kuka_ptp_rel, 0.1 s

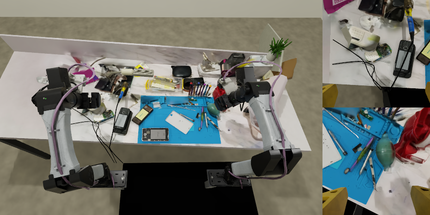R joints 3 84 86 -72 -7 -23, 316 -273 223, 34 14 -93, 46 -89 3, 69. L joints 13 76 98 -82 5 10, 275 356 310, 50 2 -86, 2 -100 -1, 94. Camera -111 46 962, 47 -2 -88, -1 -100 1

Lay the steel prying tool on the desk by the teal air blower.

R: PTP_REL {A1 1.52, A2 1.52, A3 -0.04, A4 1.05, A5 -0.40, A6 -1.78}
R: GRIP(60.8)
